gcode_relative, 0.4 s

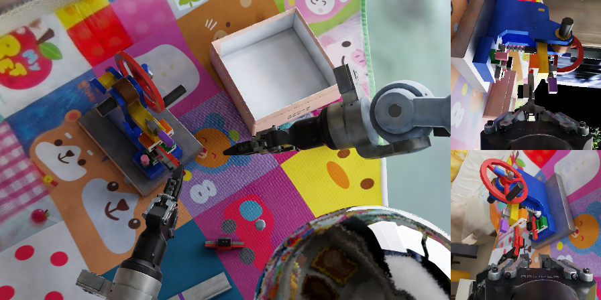R 397 -77 147, 34 78 -53, 12 -59 -80, 17. L 407 14 127, 75 -66 -3, 8 4 100, 10. Camera 33 93 1113, 35 -15 -92, -40 -92 0

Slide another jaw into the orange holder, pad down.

T1 G91 G1 X0.0 Y0.0 Z0.0 A0.0 B0.0 C0.0 S16.2
T2 G91 G1 X7.0 Y2.1 Z-0.9 A-0.1 B0.1 C0.0 S0.0
